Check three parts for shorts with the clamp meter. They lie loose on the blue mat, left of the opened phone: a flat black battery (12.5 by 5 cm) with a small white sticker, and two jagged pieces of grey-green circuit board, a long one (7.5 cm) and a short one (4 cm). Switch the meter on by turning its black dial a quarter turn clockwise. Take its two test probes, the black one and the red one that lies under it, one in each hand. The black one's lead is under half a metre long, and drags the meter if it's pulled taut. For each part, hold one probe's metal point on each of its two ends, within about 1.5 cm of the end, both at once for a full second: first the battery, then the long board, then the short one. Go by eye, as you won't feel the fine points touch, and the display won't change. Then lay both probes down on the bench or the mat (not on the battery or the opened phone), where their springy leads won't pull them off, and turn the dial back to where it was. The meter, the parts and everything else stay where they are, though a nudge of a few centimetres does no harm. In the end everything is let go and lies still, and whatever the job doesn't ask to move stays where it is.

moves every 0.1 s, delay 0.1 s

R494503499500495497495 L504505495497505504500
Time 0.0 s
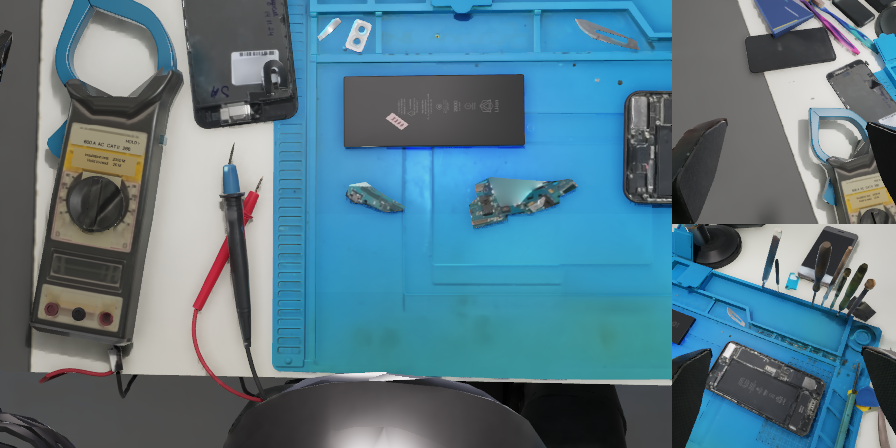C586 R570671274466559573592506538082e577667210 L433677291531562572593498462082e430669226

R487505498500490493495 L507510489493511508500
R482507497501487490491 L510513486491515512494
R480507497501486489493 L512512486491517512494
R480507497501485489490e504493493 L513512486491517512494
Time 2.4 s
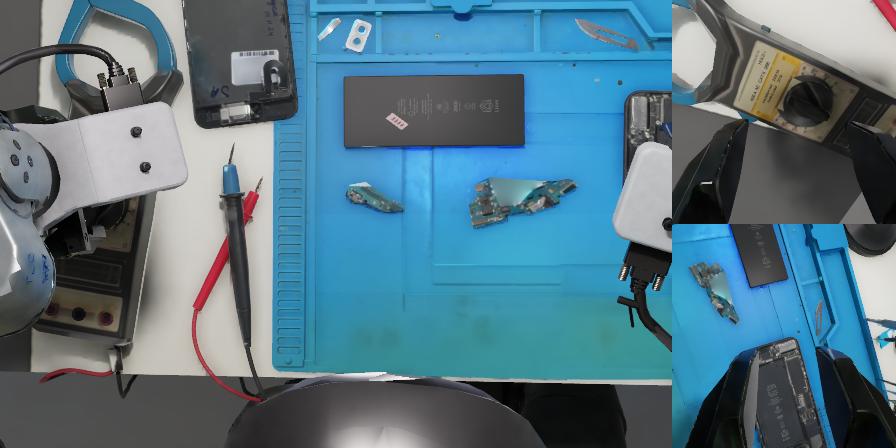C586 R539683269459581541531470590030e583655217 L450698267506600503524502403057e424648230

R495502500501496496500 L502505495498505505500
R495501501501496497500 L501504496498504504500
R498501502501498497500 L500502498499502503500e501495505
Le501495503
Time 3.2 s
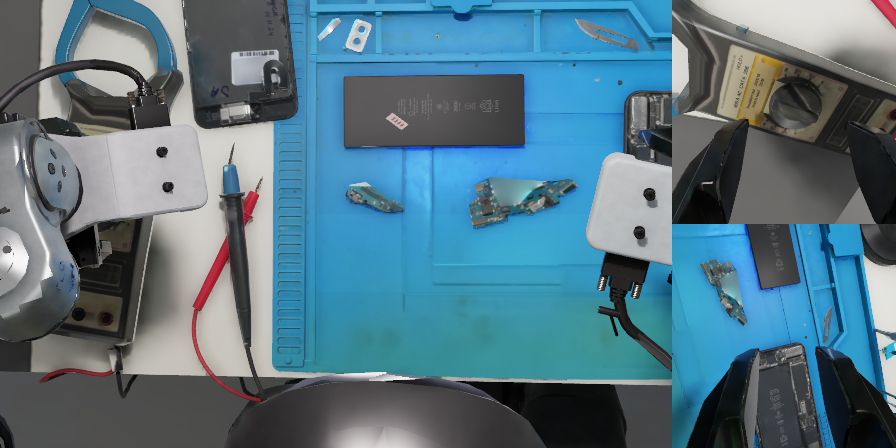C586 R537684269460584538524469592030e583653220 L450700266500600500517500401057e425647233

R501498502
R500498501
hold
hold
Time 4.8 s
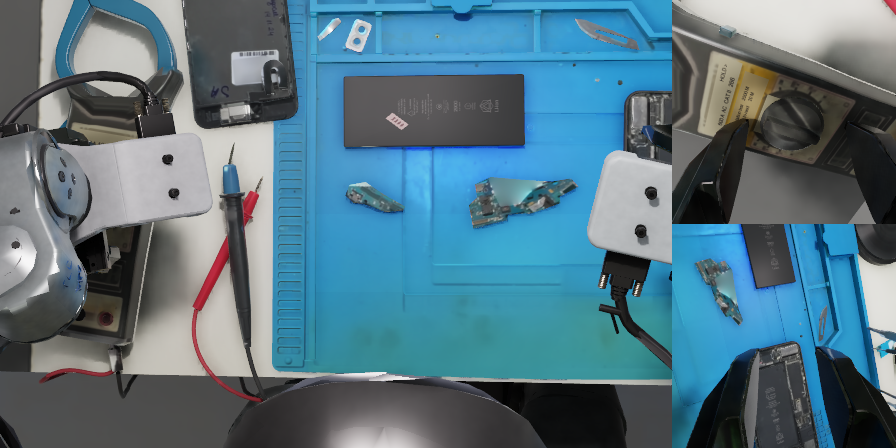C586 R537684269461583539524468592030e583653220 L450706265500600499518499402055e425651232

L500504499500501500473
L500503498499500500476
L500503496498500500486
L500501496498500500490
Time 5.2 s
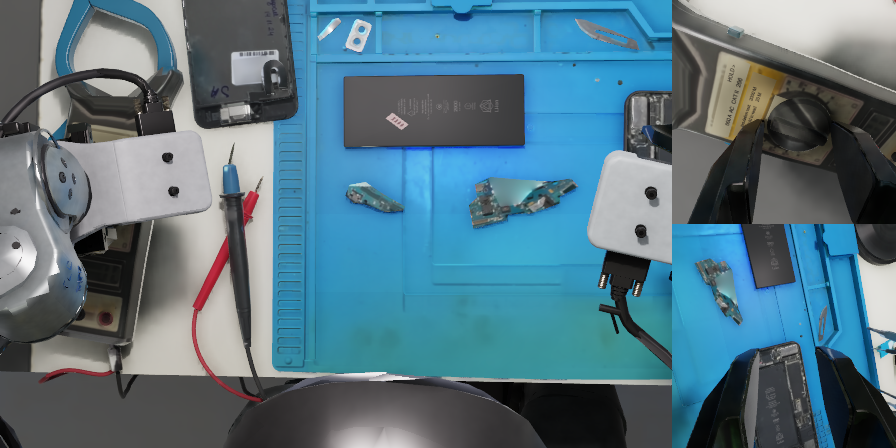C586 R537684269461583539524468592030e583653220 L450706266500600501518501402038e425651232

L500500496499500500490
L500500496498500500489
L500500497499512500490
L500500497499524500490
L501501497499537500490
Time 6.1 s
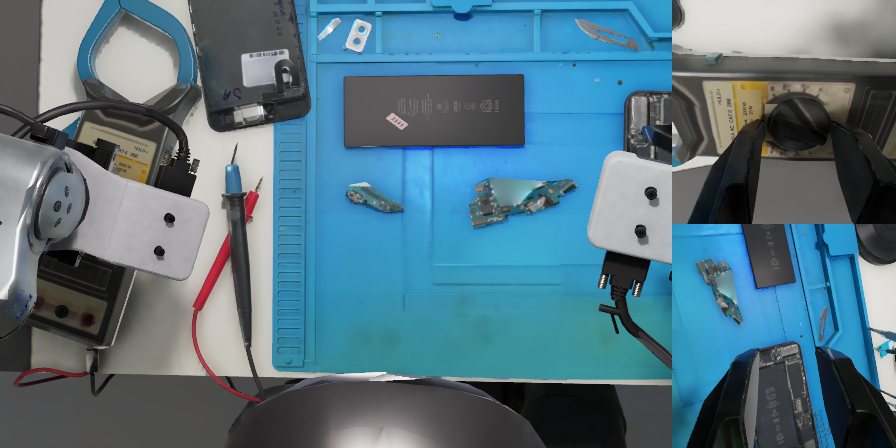C586 R537684269461583539524468592030e583653220 L451706265500600501463501407038e423644229

L500501498499549501490
L500501498499549501490
L500502498500549501490
L500502498500546501490
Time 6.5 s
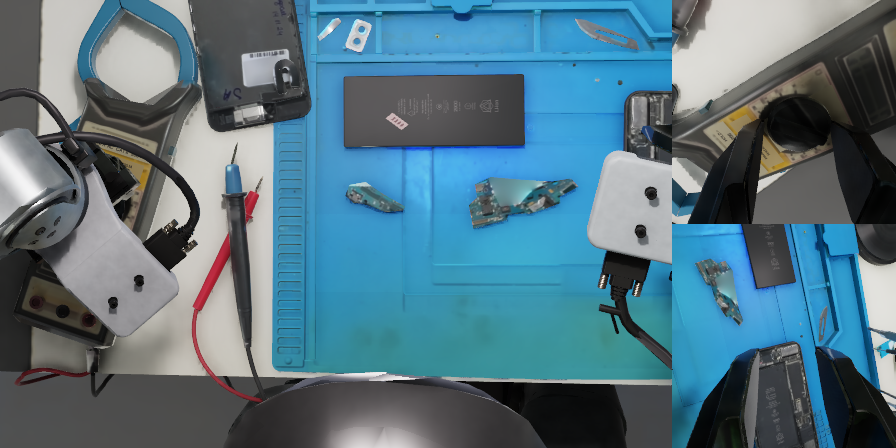C586 R537684269461583539524468592030e583653220 L452706265500600501419500442038e423643229

L500501498499543501490
L499501498499527501490
L499501497499513500490
L500501498
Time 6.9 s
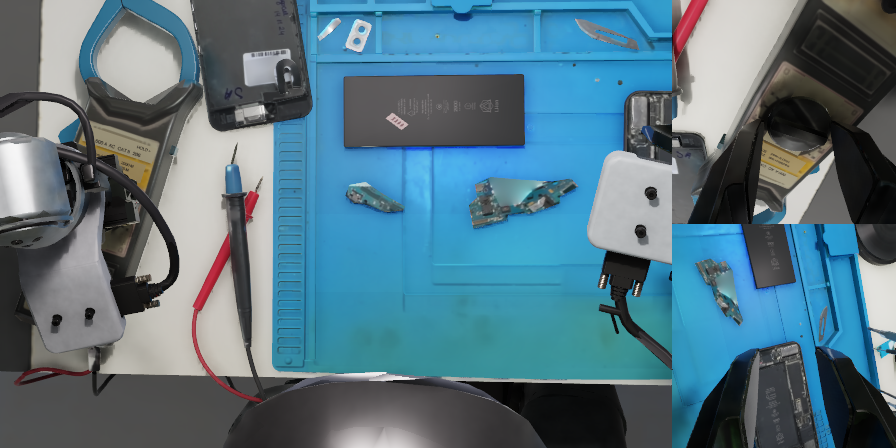C586 R537684269461583539524468592030e583653220 L453706264499600501402500481038e424644231

hold
hold
hold
L500501499500500500514
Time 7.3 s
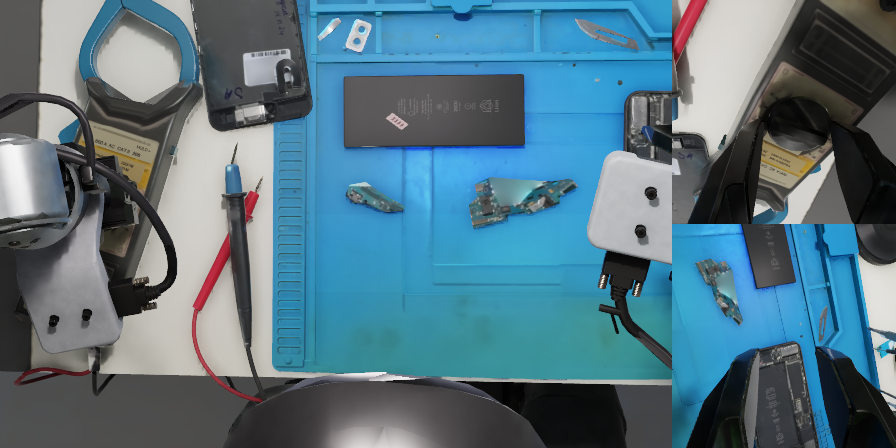C586 R537684269461583539524468592030e583653220 L453706264500600501402500482038e424644231

L500501499500500500512
L500500499500500500509
L504501499
L504501499
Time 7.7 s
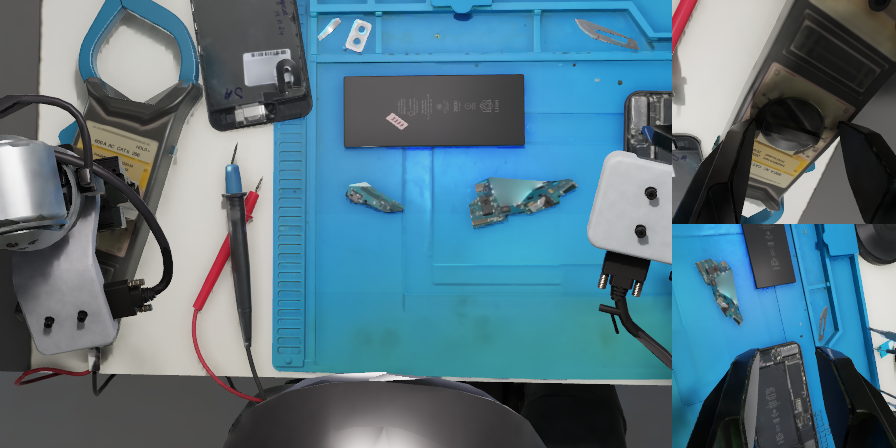C586 R537684269461583539524468592030e583653220 L451706264498600501402498482048e424644231

L504501499
R495504499500494496500 L505489499
R489508497500489492500 L506477499
R485512495500485489500 L513479498505501499500
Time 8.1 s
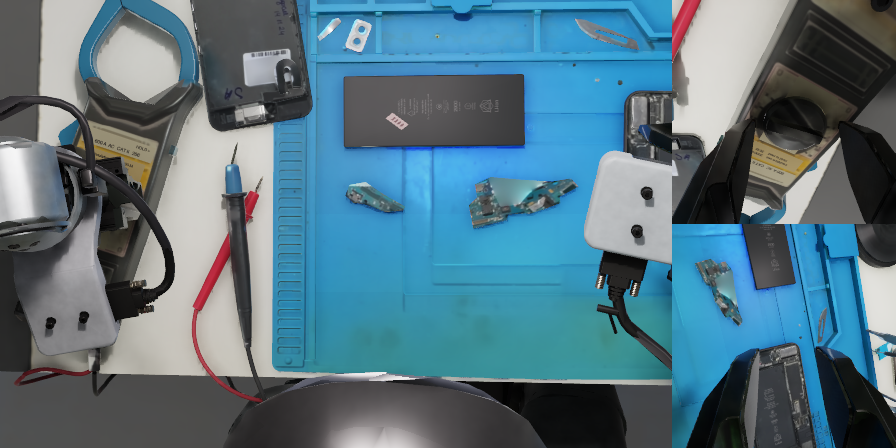C586 R536684269461584539520467592030e582652222 L452704264498600501401499483049e424643230

R484515492499484488500 L519488497509501501500
R486517491498484487500 L526499496512502502492
R486517491498484487500 L527502499515502503492
R487518490498485487500 L527503499516501503490
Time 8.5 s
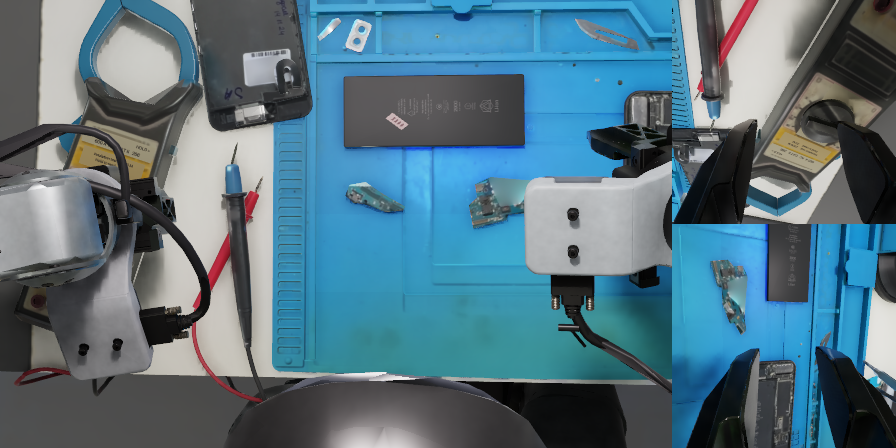C586 R530686269466588533497464593030e581649231 L460701262499600510401501485044e424642229

R487517490498485487500 L526503499515501503494
R492514492498490491500 L516502500510500503500
R494512493498491492500 L513502500509500503495
R494510494499492493500 L510503499509500504495
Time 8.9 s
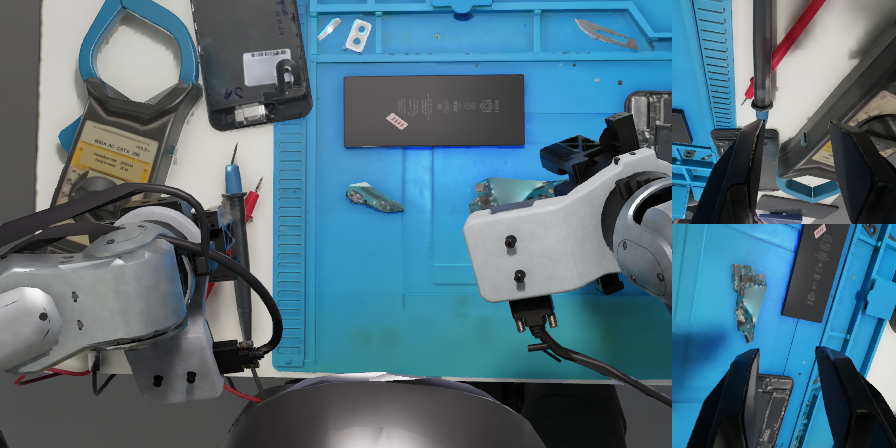C586 R525691266472592527477466591030e576648240 L469702261498597524401502487036e424649231

R492508497500491493500 L514503497509501502500
R495507496499494494500 L507501499507501503500
R496507497499494494500 L504503499505501503500
R496505498500495495500 L503505499503500502500
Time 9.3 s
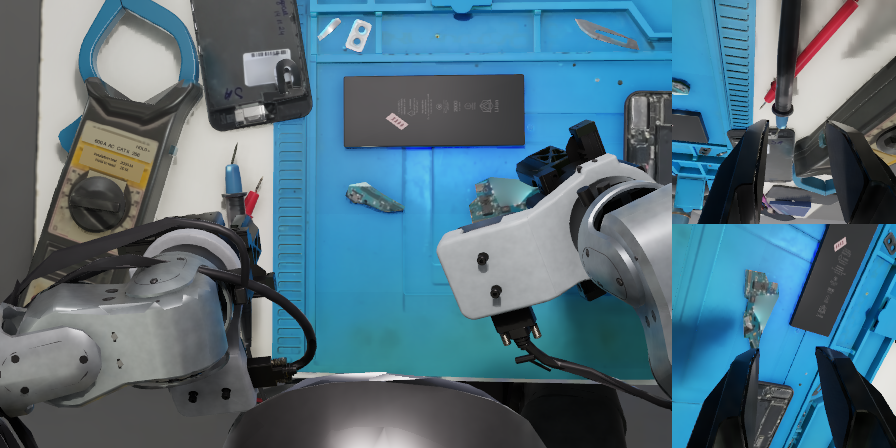C586 R522693265476594525467468589030e574648244 L473703260498595532401501488032e426656232

R496505499500495496500 L503506498503500501500
R496505499500495496500 L502505499502500502500
R496504499500495496500 L502505499502500502500
R495504499501495496500 L502506499502501502500
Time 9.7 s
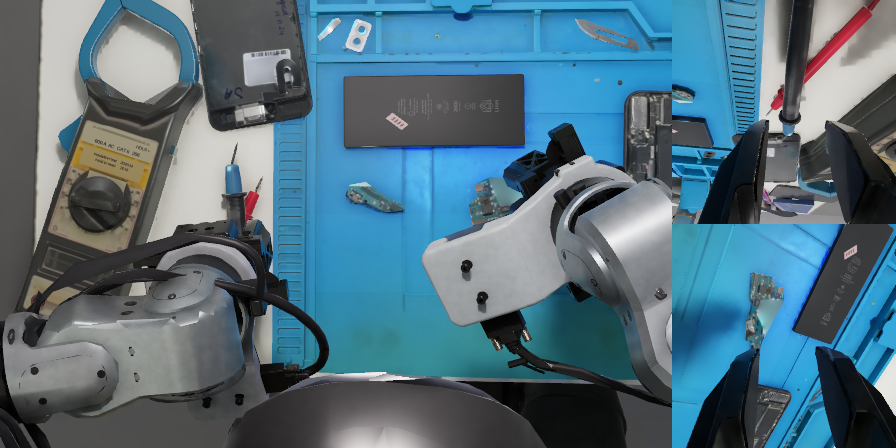C586 R521694265479595523460471587030e571647247 L475705260497593535401501489032e428660232

R497503499500496497500 L500505500e502501503
R498502500500498498500 L499503500e501498504
hold
L498501498
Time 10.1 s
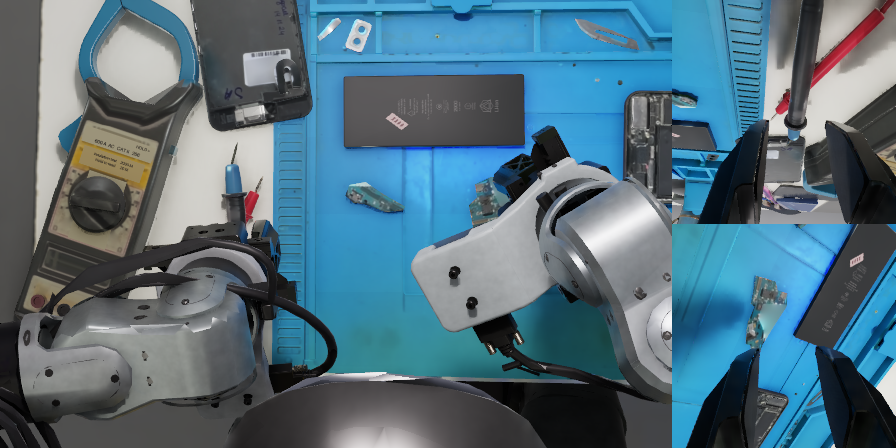C586 R520695264481596522456472585030e569647249 L475707260496593537401500490032e428661233

hold
hold
hold
hold
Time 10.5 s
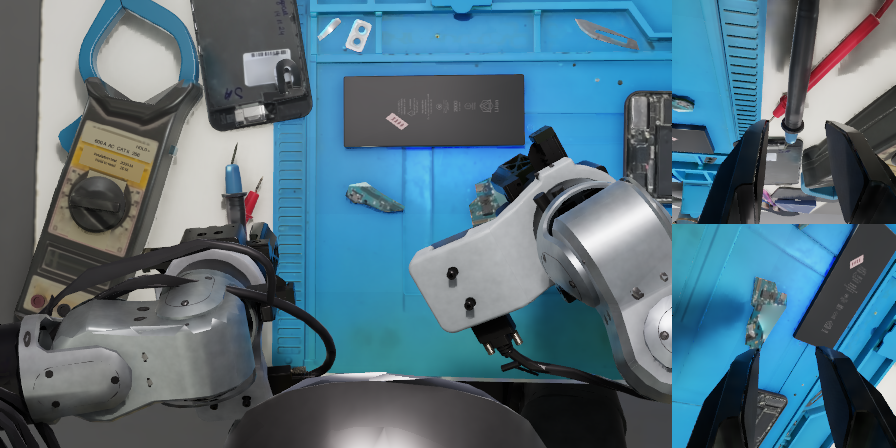C586 R520695264482596522456472585030e569647249 L475707260496593537401499489032e428661233

hold
L500507501501500500495
L499514503501501501495
L499517503
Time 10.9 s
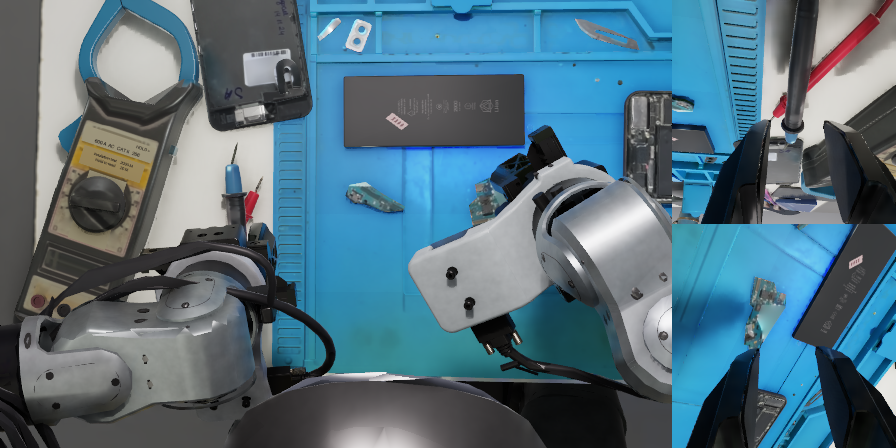C586 R520695264482596522455472585030e569647249 L475708260496593538401499490029e428661233

L499514502
L500510500
L500508499
L500506499
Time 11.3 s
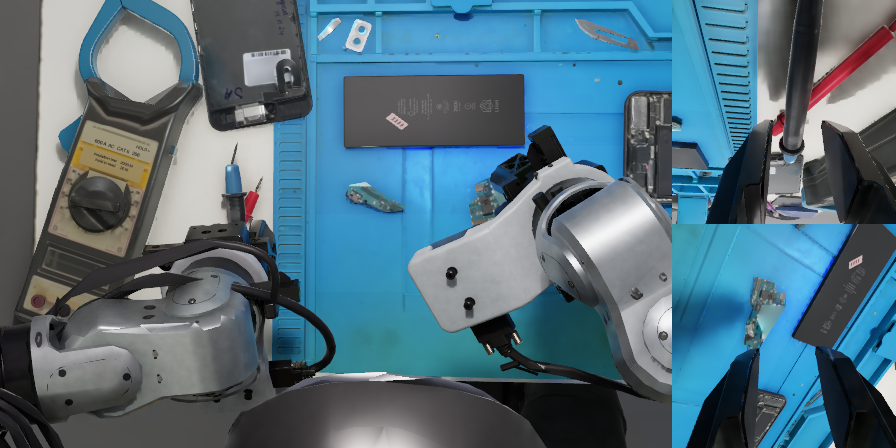C586 R520695264482596522455472585030e569647249 L475712260495592538400499490028e429663232

L500505499
L501503499500500499472
L501502499499500499472
L501501499499500500485
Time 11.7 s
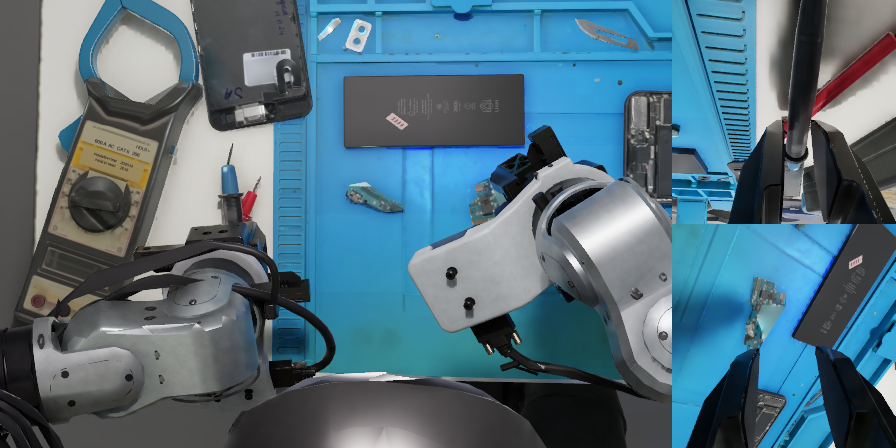C586 R520695264482596522455472585030e569647249 L475713260495592539400499490014e429663232

L500501499499500500488
L500501499500500500488
L500501499500500500488
R487503496501496497500 L497486499499500499490
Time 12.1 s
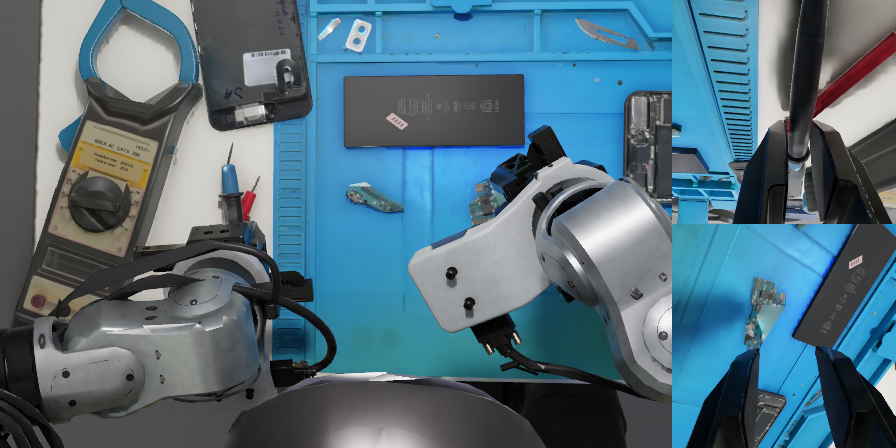C586 R520695264482596522455472585030e567647250 L475713261495592539400499491012e429662232

R474506492501492494500 L494472499498501498490
R476507492500492494500 L496471499498501497490
R481510493500495492500 L491478499495502491490
R476510493500494491500 L482483499492502486490
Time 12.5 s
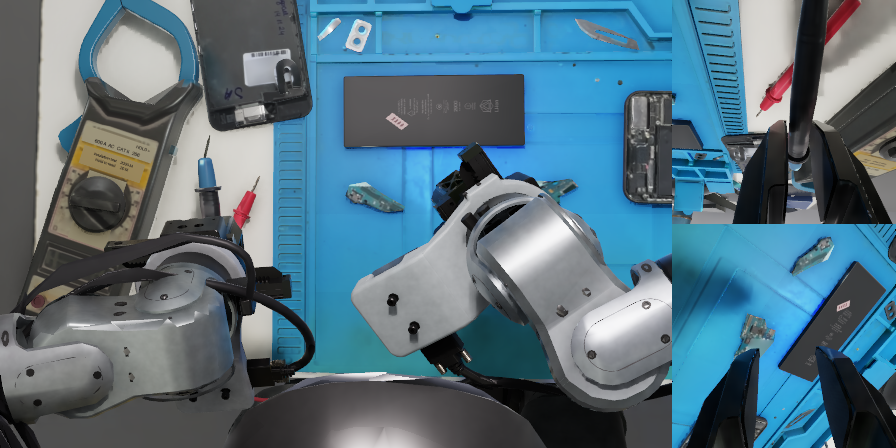C586 R511696262484596521446473580030e557648256 L472706261497593537400500491012e426654232

R477507493500494493500 L482486501493501489490
R480509495500495492500 L488487500492502485490
R476510493500493491500 L486486501491503483490
R478508493500493493500 L479488502493501489490
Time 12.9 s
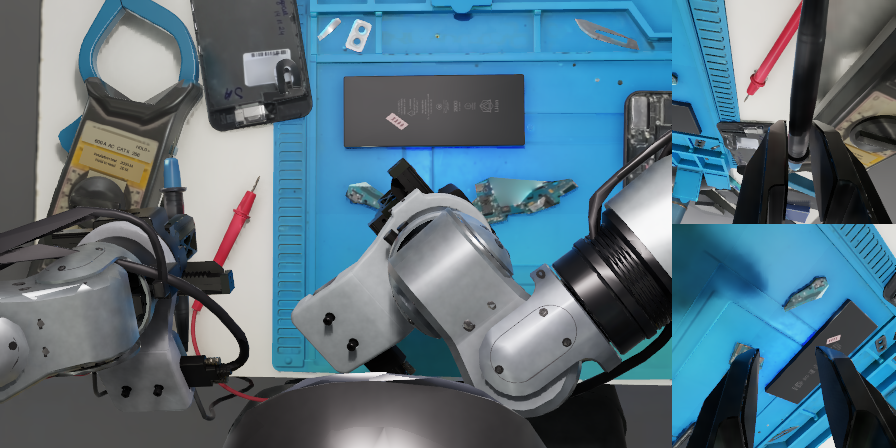C586 R501699260489597521437477574030e543648260 L464701261510595529401512493012e423637225

R479508494500494492500 L484487502493502486490
R475509493500493492500 L480486502492502485490
R476507493499493494500 L478487503494501490490
R478508495499494493500 L478486503493501488490
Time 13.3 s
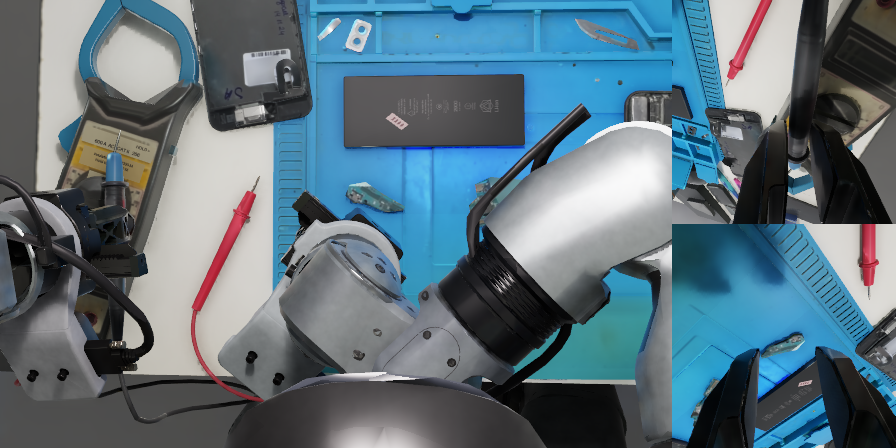C586 R491701257495598521427482566030e529648260 L457697261524595519404526493012e425627221

R473508493500493492500 L473484503493502488490
R475506492500493493500 L474487504494501491490
R479507496500495493500 L480494502495500494490
R479507496499494493500 L485500503497500495490
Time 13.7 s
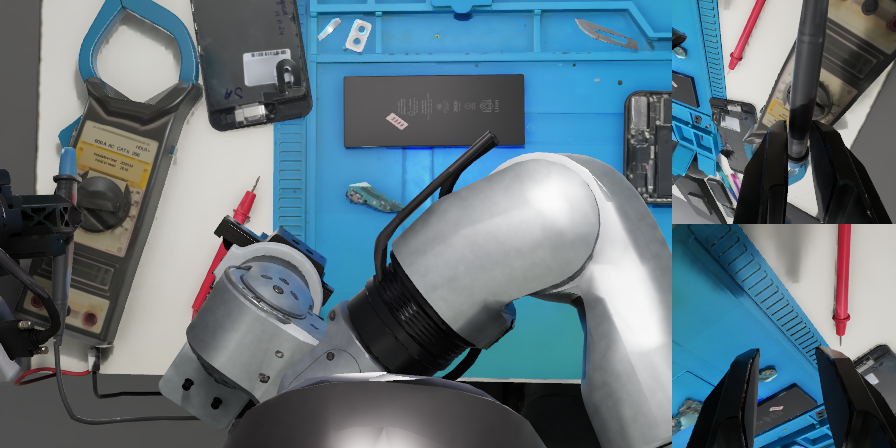C586 R482704254500598521420487559030e519648256 L450693261537592509408538492012e424629222

R476507493499493494500 L485502504498500496490
R487505497499497496500 L488501504
R489504498499498496500 L492499503
R489504497499497496500e486494491 L496497504
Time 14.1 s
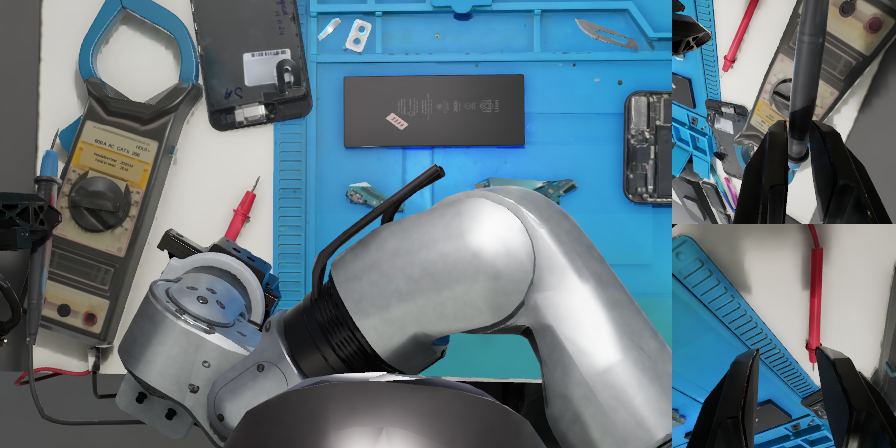C586 R475705253504598522416492553030e512647252 L447694261542591505410542491012e424633224

R488504496499497496500e485493489 L498497504
R492504496498498497500 L498497504
R493504497498499498500 L498497504
R494503498499499498500 L498497504
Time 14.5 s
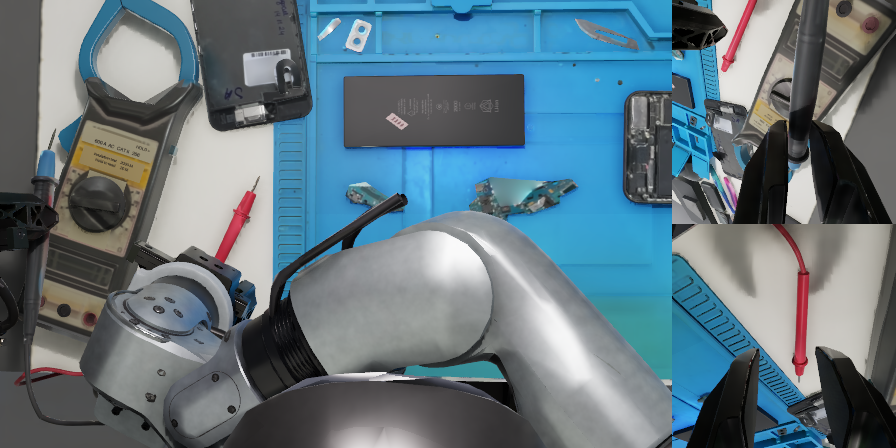C586 R471706251507597522413496549030e507646249 L447694261542591505410542491012e424633224

R494503498499499498500 L499498503
R494503498499499498500
R495502498499499498500
R497502499
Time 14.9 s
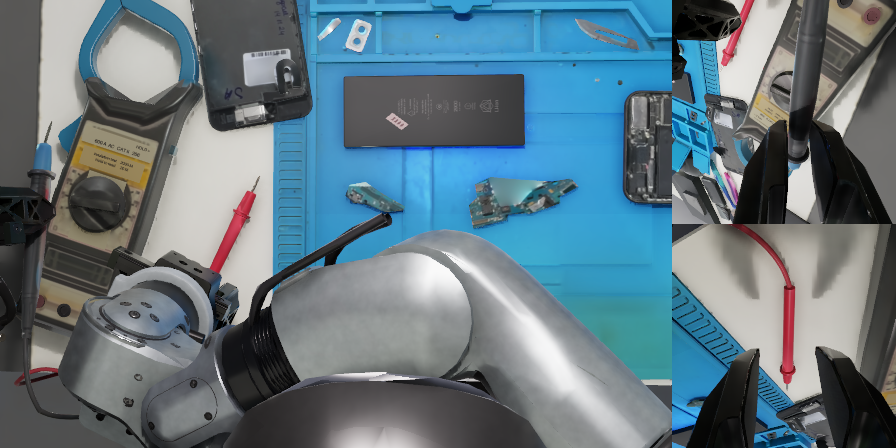C586 R468707251508597522411497546030e505646247 L446694262541591507410542491012e424633224

hold
hold
R501501498
R501501498
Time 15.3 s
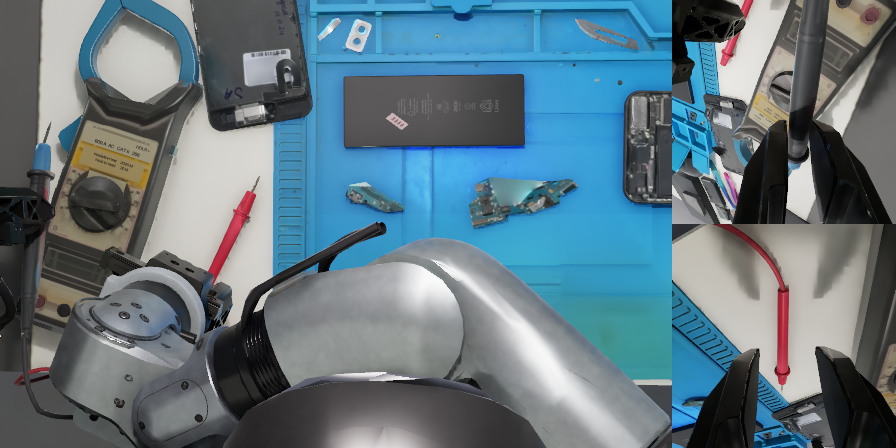C586 R468707251508597522411497546030e504646246 L446694262541591507410542491012e424633224

R501501498
hold
hold
hold
hold
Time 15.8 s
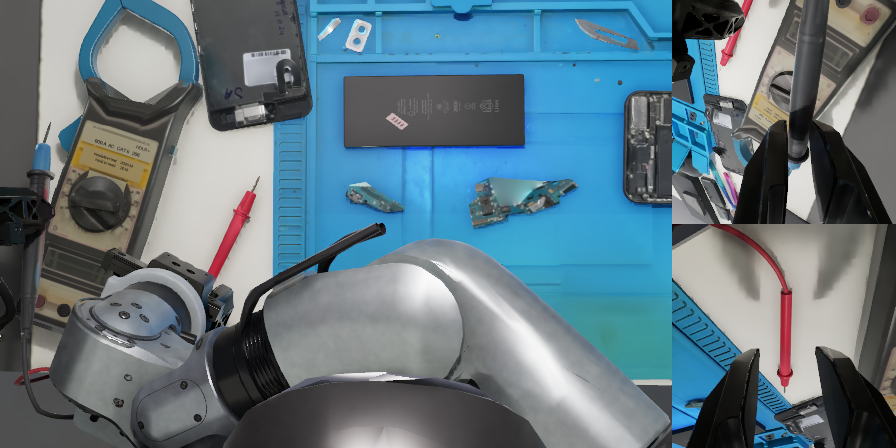C586 R468707250509597522411498546030e504647246 L446694262541591507409542491012e424633224

R503509507500498500495
R506517514500496500495
R505518513500496500500
R501513509501497500500
R498508504
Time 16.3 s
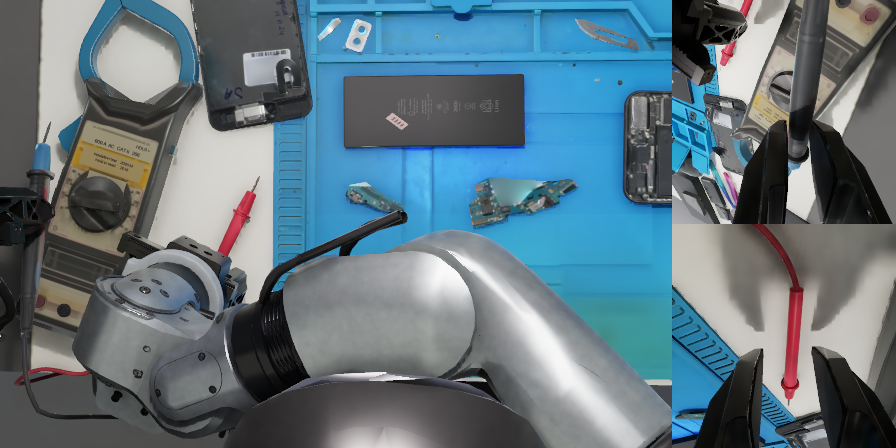C586 R470712253509598520411500545026e506649247 L446694262541591507409542491012e424632224

R498505503
R499504503502499501495
R499503502502499501495
R499502502501499501477
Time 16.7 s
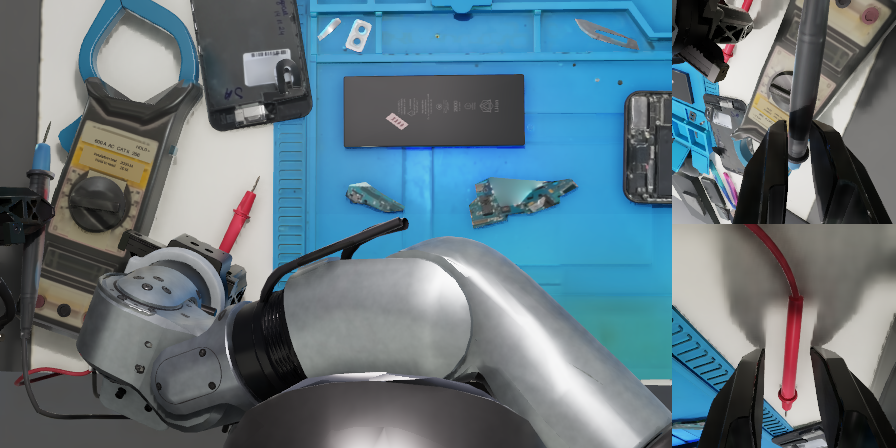C586 R470714253509598520410500544023e506650246 L446694262541591507409542491012e424632224

R499500502501500500479
R499500502501500500491
R499500502501500500494
R500500502501499501494
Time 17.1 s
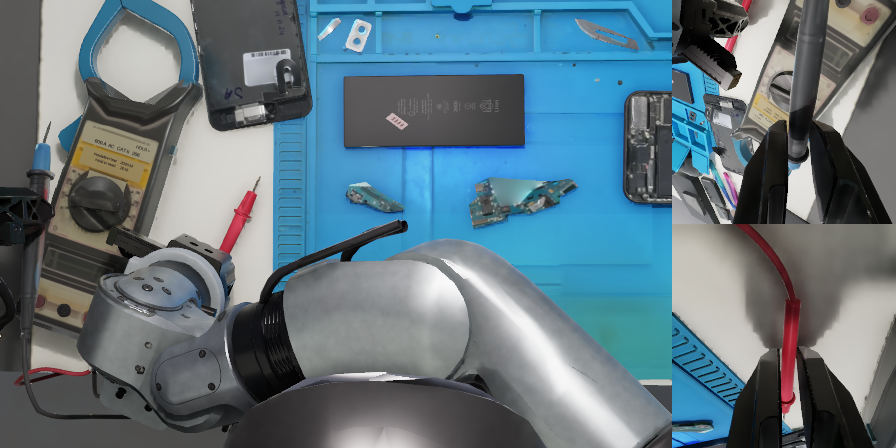C586 R469715253509597520410499544008e506650246 L446694262541591507409542491012e424633224

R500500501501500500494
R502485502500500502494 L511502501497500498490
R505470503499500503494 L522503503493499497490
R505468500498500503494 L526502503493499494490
